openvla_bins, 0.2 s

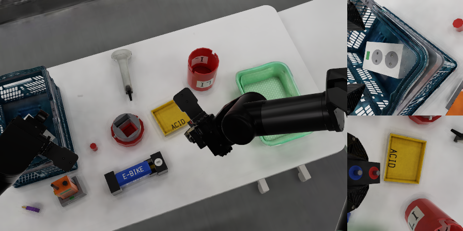R 73 35 1123, -9 -4 100, 80 -60 4, 36. L -404 48 1063, -33 1 94, -54 82 -20, 85. Camera 1166, 0 -36 -93

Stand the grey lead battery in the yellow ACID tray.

117 119 135 149 116 144 0 128 128 128 128 128 128 213
